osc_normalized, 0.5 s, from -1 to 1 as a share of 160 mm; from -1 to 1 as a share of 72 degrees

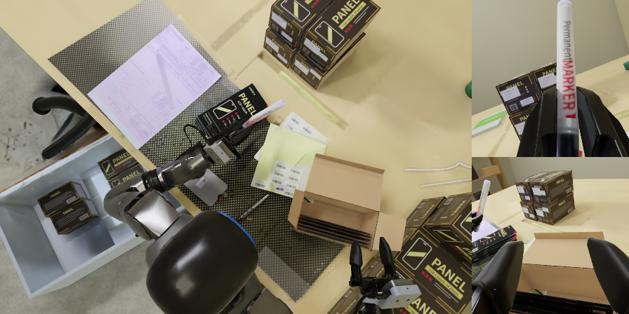R 228 -205 216, 72 69 -6, 66 -72 -22, 51. L 277 135 159, 92 -23 32, -10 -92 -37, 14. Camera 80 7 916, 15 13 -98, 65 -76 0

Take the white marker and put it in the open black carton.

[0.132, 0.635, 0.152, 0.069, 0.007, 0.344, -0.21, -0.063, -0.517, 0.188, 0.195, -0.197, -0.227, 1.00]
